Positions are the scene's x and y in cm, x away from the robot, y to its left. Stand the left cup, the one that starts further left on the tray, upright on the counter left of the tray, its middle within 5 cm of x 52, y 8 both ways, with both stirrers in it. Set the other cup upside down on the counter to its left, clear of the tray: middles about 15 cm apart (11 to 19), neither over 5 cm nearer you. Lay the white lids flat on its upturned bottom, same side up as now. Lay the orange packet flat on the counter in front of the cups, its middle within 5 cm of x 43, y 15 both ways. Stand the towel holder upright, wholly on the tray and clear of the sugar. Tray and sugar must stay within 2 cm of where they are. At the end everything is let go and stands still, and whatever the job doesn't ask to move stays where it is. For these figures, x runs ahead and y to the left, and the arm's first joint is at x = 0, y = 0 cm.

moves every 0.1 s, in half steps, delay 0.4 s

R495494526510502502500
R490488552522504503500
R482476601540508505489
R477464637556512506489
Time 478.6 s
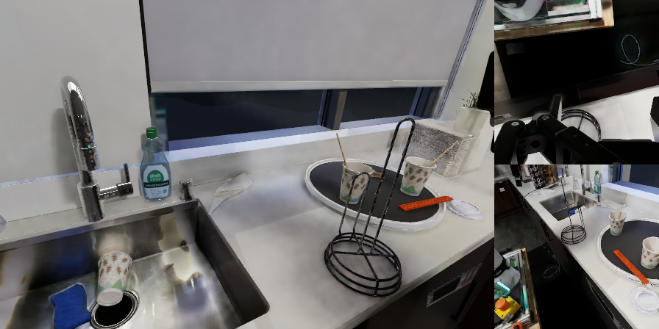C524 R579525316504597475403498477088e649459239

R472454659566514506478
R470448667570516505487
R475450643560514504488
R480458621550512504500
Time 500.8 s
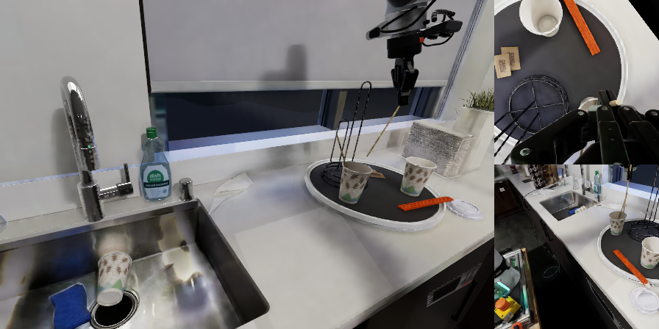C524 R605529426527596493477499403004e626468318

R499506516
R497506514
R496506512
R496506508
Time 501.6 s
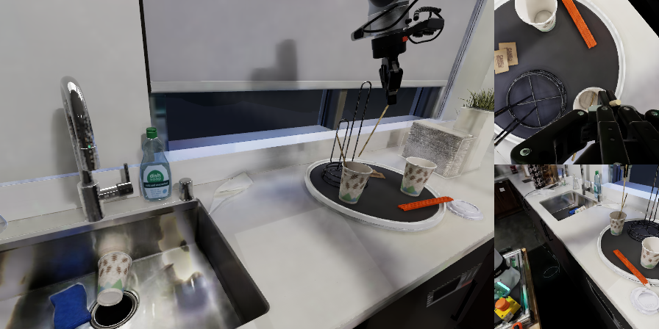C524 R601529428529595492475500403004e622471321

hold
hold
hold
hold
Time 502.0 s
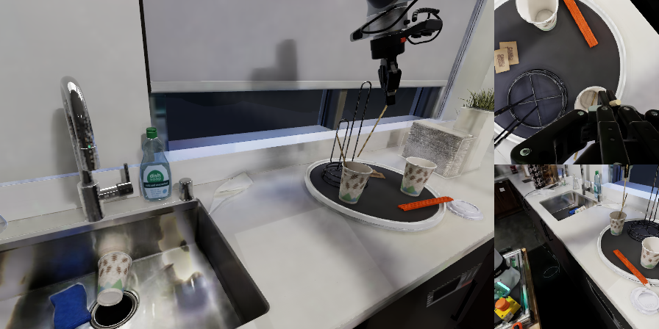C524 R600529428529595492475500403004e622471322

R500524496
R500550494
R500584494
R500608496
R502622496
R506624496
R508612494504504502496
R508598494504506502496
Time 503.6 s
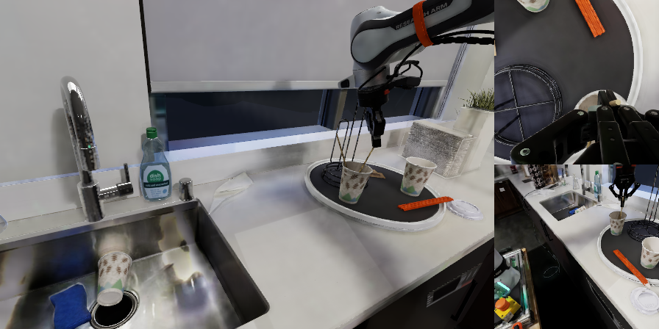C524 R599561427530595491478498403004e622473324

R492490498504506502509
R480474501504504502500
R464472489506504512500
R449470476507504520500
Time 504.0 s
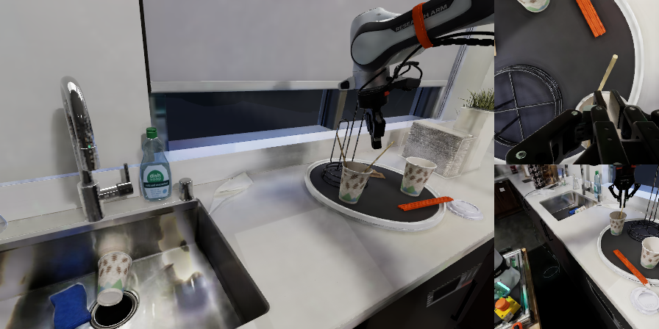C524 R599561428530595491477498403022e622473324

R440488450509504536500
R439506428512504546500
R455516420512504544506
R473516417509502540506
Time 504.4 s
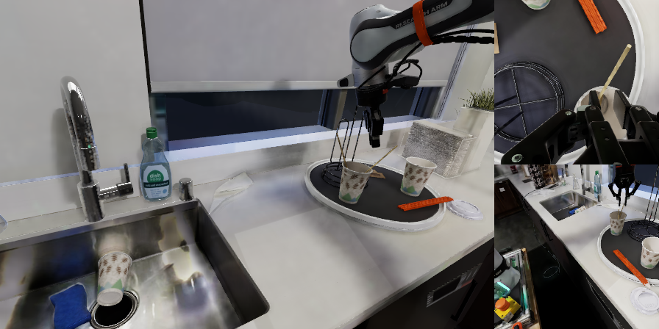C524 R596559428527596493477500403022e623471322

R490510434505502526500
R500504452503500516500
R505500468502500510500
R501500478502500508500
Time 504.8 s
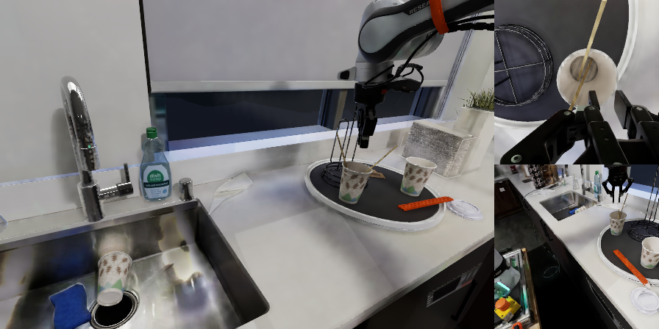C524 R586560422507600498476500403028e625466315

R501500482502500506500
R501500484500500506500
R501498486
R502496492
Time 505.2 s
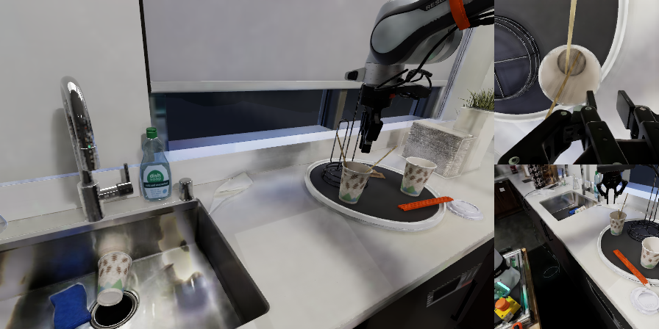C524 R586561418503600499476500403028e627462310

R502498496
hold
hold
hold
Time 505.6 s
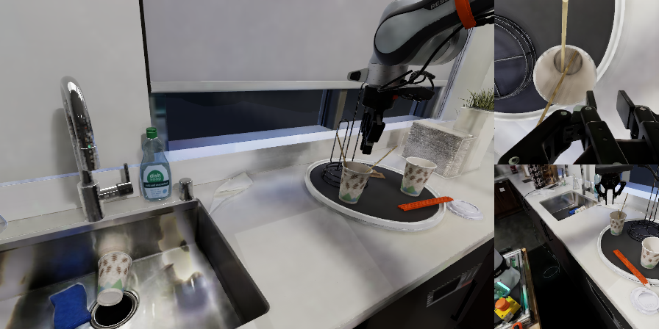C524 R586561416500600499476500403028e628461308

hold
hold
hold
R498500504
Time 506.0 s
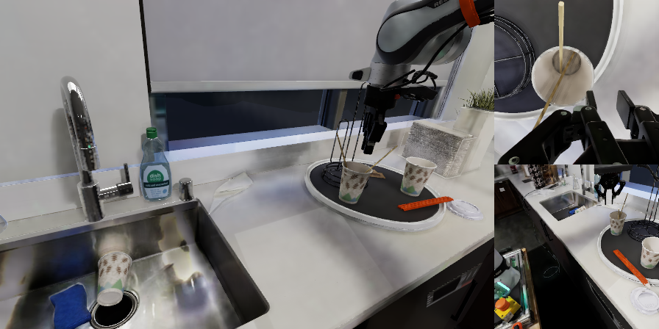C524 R586561415500600500476500403028e628461308

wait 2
R498516504504500500500
R498532506508500498500
R498564506514500495500
R500592504518500493500
R502602502516502491495
R502602502512502492495
R504584502508504494500
R504568506506504496500
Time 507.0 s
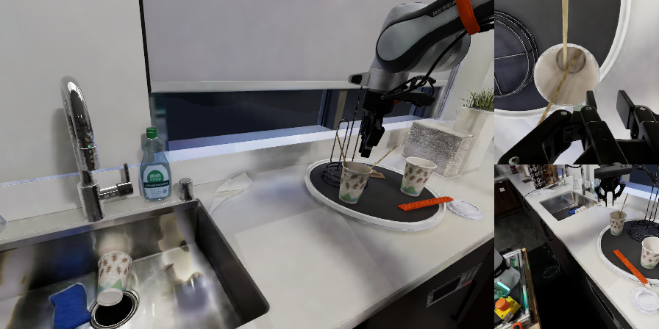C524 R585567417499600505476505403028e628461309

R506540506504504496495
R506520506504502494495
R506506506502502494491
R504500504504502494495
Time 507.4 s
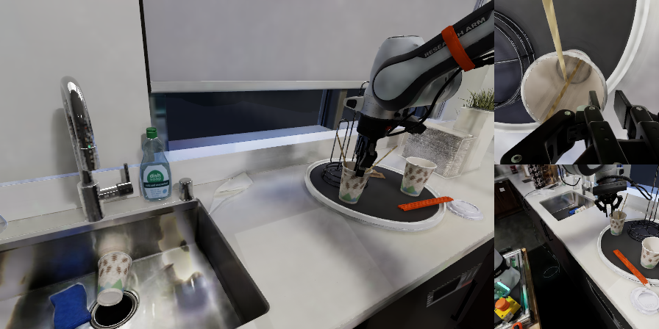C524 R585581417500600509476509403023e627463312

R504500504502504494491
R504498504502504494495
R502496504502502496490
R502494502502502498495
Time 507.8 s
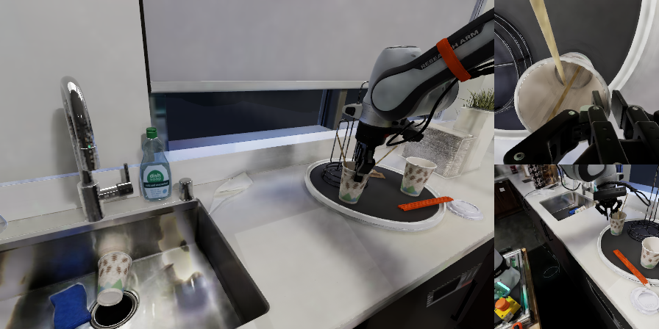C524 R585583417500600509477509403012e627464313

R502492502500500498493
R502490502
R502476502
R502462502
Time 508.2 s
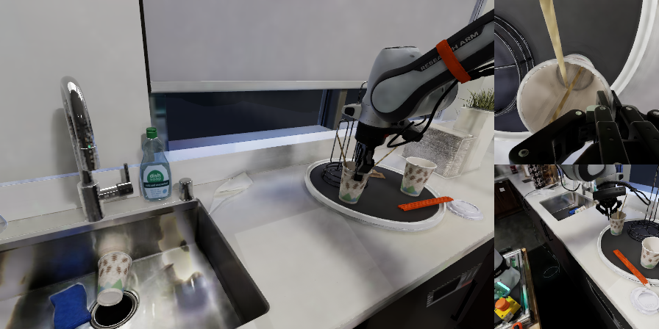C524 R586583417502599510476510404004e626464313

R502448500
R502440496
R502452494
R502468492
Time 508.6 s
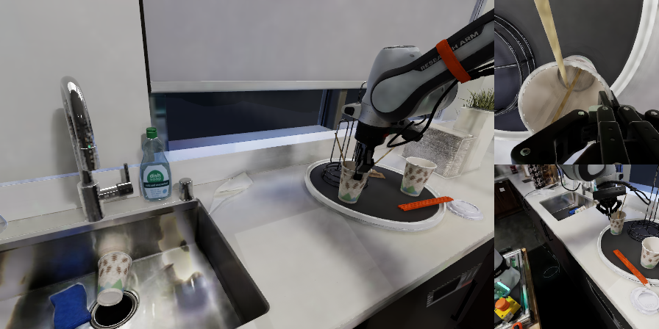C524 R585582418502599511476511404003e626464312

R502484492
R500492492
R500494492
R500494492
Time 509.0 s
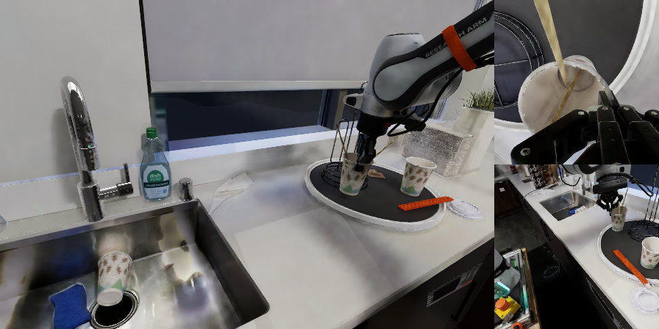C524 R586575419503599512476513404003e627463310

R498494494
R498494496
R496496498
R498498498
